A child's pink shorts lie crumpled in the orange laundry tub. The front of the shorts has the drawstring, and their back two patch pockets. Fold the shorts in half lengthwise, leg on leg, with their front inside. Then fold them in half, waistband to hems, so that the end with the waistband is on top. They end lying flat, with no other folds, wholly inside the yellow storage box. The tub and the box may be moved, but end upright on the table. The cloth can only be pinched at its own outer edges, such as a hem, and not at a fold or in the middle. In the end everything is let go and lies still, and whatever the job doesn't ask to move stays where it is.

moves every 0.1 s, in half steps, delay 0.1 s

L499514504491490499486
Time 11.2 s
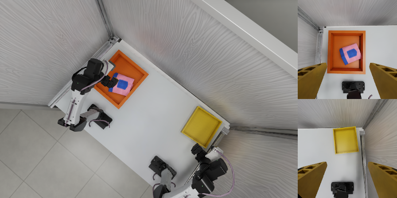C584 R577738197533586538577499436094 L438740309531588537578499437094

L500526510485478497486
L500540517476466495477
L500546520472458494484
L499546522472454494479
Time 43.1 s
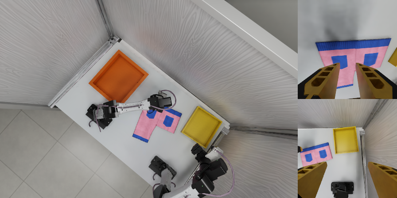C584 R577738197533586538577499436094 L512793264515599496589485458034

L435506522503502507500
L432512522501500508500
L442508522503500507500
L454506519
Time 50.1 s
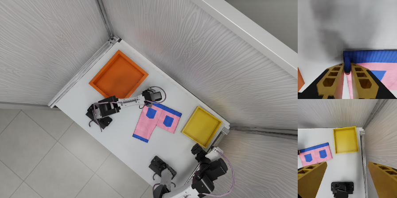C584 R577738197533586538577499436094 L491810273499600500591501458011

L515368506517540470490
L516370509522546469490
L513376512526548472490
L511386513529550474490
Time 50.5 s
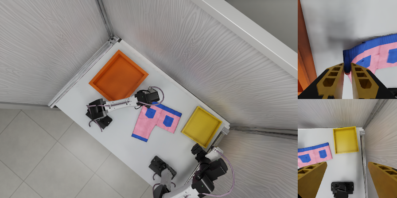C584 R577738197533586538577499436094 L493791272514599505582491443011

L511394513530550475490
L509398511532550476490
L510398510535550476490
L512400511536548477490
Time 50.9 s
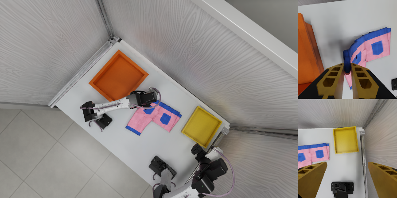C584 R577738197533586538577499436094 L495776273529595511565489425011

L513398512539546477490
L516398512542546476490
L516398512542544476490
L515394513544544477490
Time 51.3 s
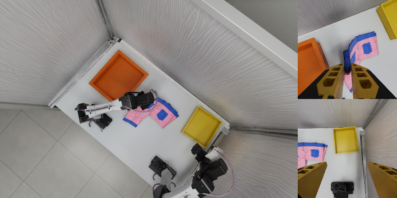C584 R577738197533586538577499436094 L497762273543589518546495412011

L515392513545542479490
L516388512548540478490
L516386509550538479490
L516382512551536480490
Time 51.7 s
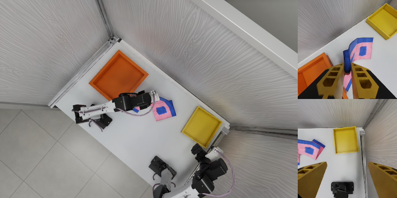C584 R577738197533586538577499436094 L500748274556579524528509404011

L518380513553536482490
L519378514553534482490
L521378512555532483490
L526380512556530484490
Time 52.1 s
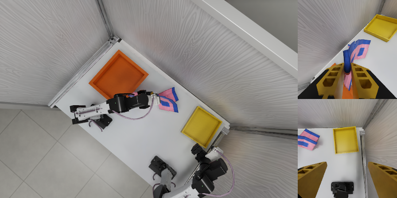C584 R577738197533586538577499436094 L503731275568567529513528405011

L531386512558528485490
L537394514557526490490
L538402515557522492490
L537408514555520493490
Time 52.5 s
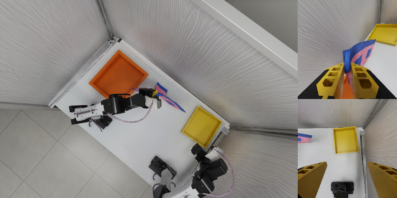C584 R577738197533586538577499436094 L508712276579551534505550414011

L533414512552516493490
L526432512542512496490
L520448510534508497490
L513470509523506499490
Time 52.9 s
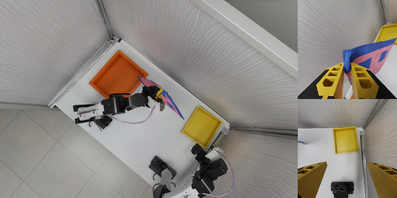C584 R577738197533586538577499436094 L513699277584539537501568426011

L508486506516502502490
L505494506512500501490
L505496506507500500490
L505498506507500500490
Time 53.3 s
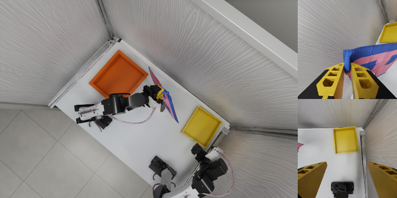C584 R577738197533586538577499436094 L514697278585537538499572430011

L504498505
L504500505
L502504504
L503506502
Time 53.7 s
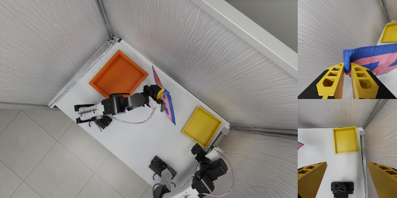C584 R577738197533586538577499436094 L514696278585536538500574432011

L503506502
L503506502
L502506501
L502506501
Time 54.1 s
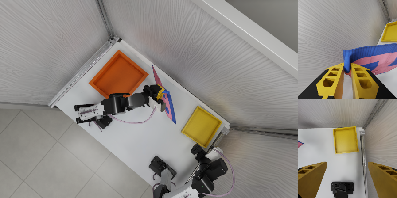C584 R577738197533586538577499436094 L514696278585535539500574433011

L502504501
L502506501
L502504501
L500504500
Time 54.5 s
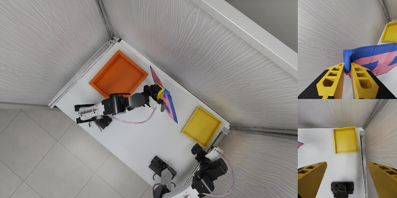C584 R577738197533586538577499436094 L514696278585536539499574433011

hold
hold
hold
hold
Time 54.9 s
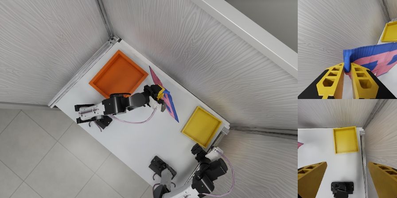C584 R577738197533586538577499436094 L514696278585536539499574433011

hold
hold
hold
hold
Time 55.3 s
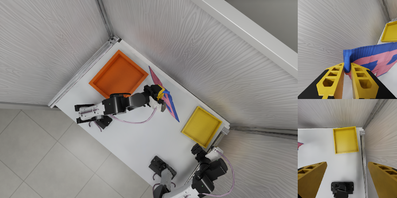C584 R577738197533586538577499436094 L514697278585536539499574433011

hold
hold
hold
hold
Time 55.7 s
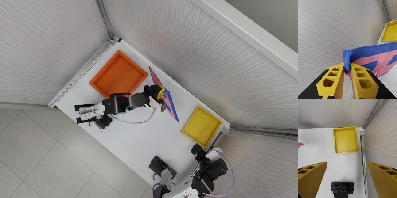C584 R577738197533586538577499436094 L514697278585536539499574433011

hold
hold
hold
hold
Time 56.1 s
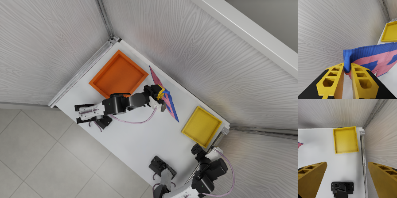C584 R577738197533586538577499436094 L514697278585536539499574433011

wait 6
L492510494
L485520487
L467530471
L449526458
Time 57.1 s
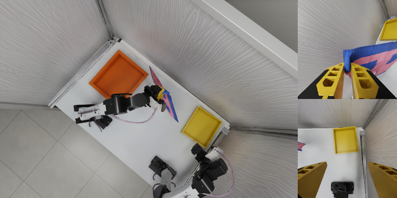C584 R577738197533586538577499436094 L514702278584538538497574433011

L453508466499498494490
L450500466500496490490
L447506461501492488490
L445518457500492493490
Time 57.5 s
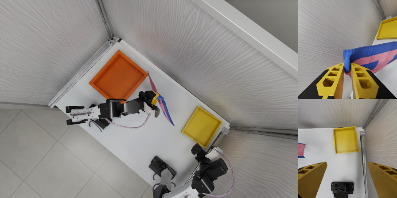C584 R577738197533586538577499436094 L507706271585537538497575434011

L444516454504492495490
L450516454505490496490
L457518454504492498490
L461524455507490500490
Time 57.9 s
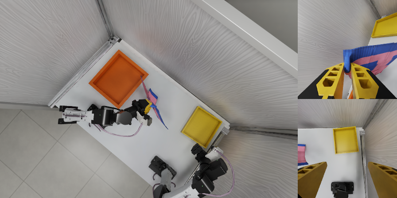C584 R577738197533586538577499436094 L499711261585536538496577436011

L464530454510490503490
L467530456510490503490
L475536460509490504490
L481544461511490505490
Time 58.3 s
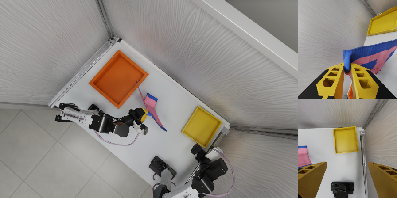C584 R577738197533586538577499436094 L494718251584537540493580440011

L486544465509490504490
L494548464509490504490
L502552460508490506490
L508554461508492506490
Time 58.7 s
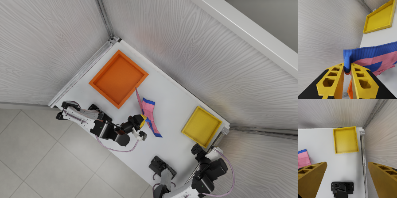C584 R577738197533586538577499436094 L492725243582538542490583445011

L513562458510494510490
L515562456510496510490
L513556458510496507490
L515560456510498510490
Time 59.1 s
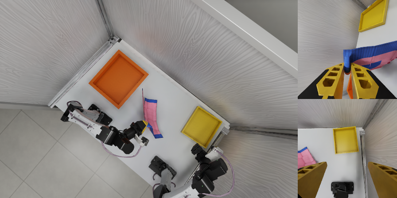C584 R577738197533586538577499436094 L494735235580542544483585450011

L520560452510500510490
L520556455510500510490
L521558454512502511490
L524560450513504512490
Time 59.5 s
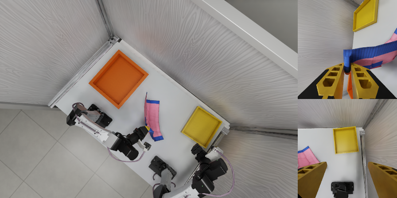C584 R577738197533586538577499436094 L497745227577545544475586455011

L524554453512504511490
L528554451511506513490
L532550449508508513490
L533540447506508512490
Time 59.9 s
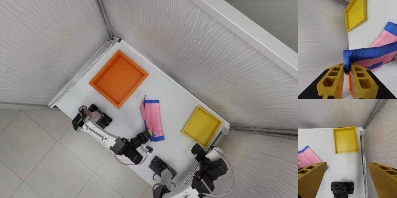C584 R577738197533586538577499436094 L500757220574550545465586463011

L534540443504512515490
L535542441503516520490
L533544445502516521490
L523528458500514517490
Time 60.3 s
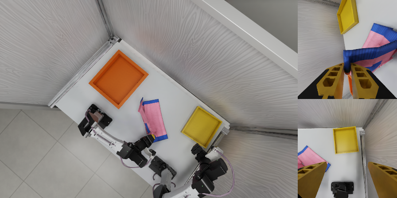C584 R577738197533586538577499436094 L504766214571555544455583468011

L521522461499514514490
L520518462498512513490
L521520464498512513490
L519522467498512513490
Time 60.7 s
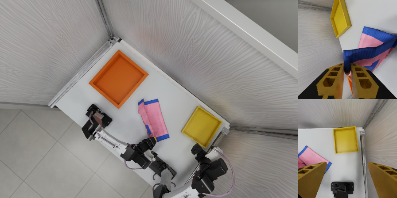C584 R577738197533586538577499436094 L506771210568561541446579471011

L518516471499510512490
L516508477499508509490
L517508480498506506490
L517508480498506506490
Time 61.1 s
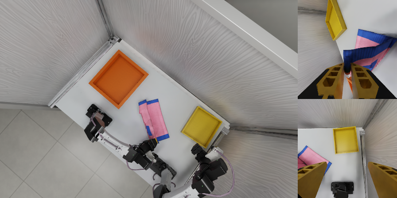C584 R577738197533586538577499436094 L507775207565566538440575473011

L518510479497506508490
L518512479499508509490
L516506482498506506490
L514502488
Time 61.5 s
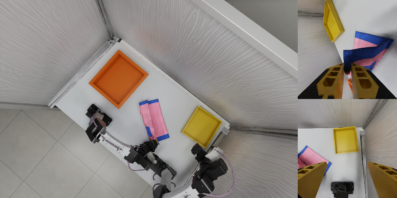C584 R577738197533586538577499436094 L508777205564568536436573475011

L514498491
L513496492
L513496492
L513496492
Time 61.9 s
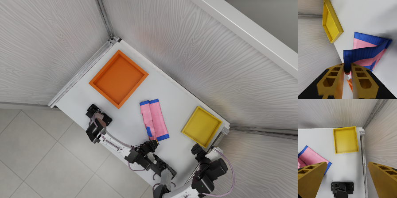C584 R577738197533586538577499436094 L508777204563569535435572475011

L511498495
L506500499
hold
hold
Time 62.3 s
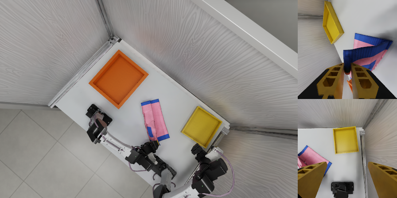C584 R577738197533586538577499436094 L510777204563569535435572475011

hold
hold
hold
hold
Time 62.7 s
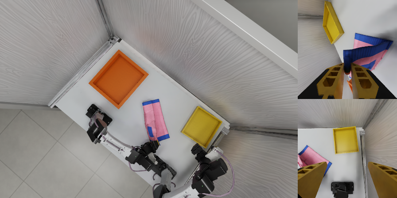C584 R577738197533586538577499436094 L510777204563569535435572475011

hold
hold
hold
hold
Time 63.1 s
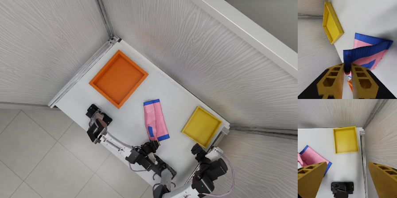C584 R577738197533586538577499436094 L510777204563569535435572475011

hold
hold
hold
hold
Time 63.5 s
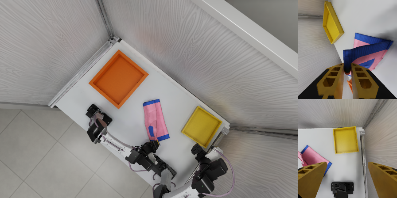C584 R577738197533586538577499436094 L510777204563569535435572475011

hold
hold
hold
hold
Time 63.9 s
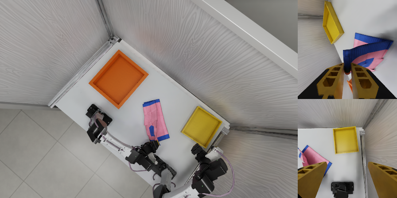C584 R577738197533586538577499436094 L510777204563569535435572475011

hold
hold
hold
hold
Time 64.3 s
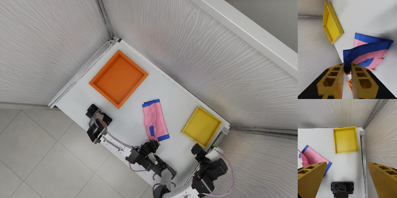C584 R577738197533586538577499436094 L510777204563569535435572475011

hold
hold
hold
hold
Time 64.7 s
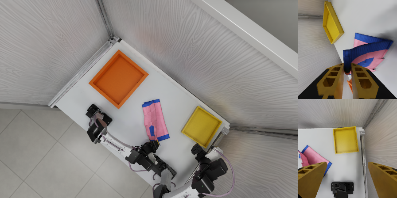C584 R577738197533586538577499436094 L510777204563569535435572475011

hold
hold
L509508504496508509490
L520516507493516520490
L538532513487520528490
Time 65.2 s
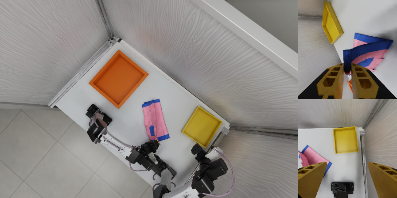C584 R577738197533586538577499436094 L511777205562571534433570475011

L546544511483524534490
L553556509483520534490
L555558506483518534490
L539544494485514524490
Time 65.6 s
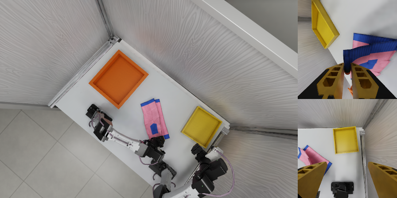C584 R577738197533586538577499436094 L519784210552582526422557475011

L535544493485512521490
L536546494485510521490
L541556498484508523490
L534564500485508524490
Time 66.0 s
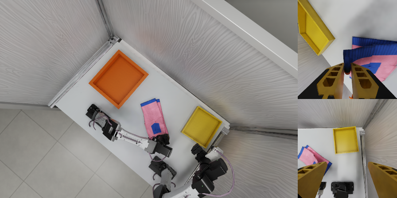C584 R577738197533586538577499436094 L527791212542589519415545474011

L519546494488506516490
L513538489490506510490
L511532488491506506490
L510530490492506504490
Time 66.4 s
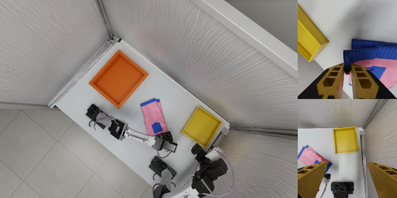C584 R577738197533586538577499436094 L530800213534593516411537474011

L509532494494504501490
L507530493496504499490
L501530496496504499490
L491536499
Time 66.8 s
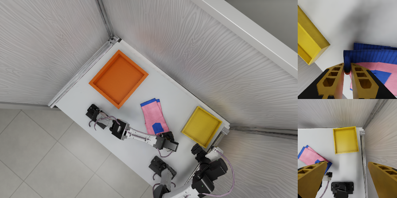C584 R577738197533586538577499436094 L534802212536592513412538474011

L484540501499502504490
L488536499
L487536501502502501490
L488530499
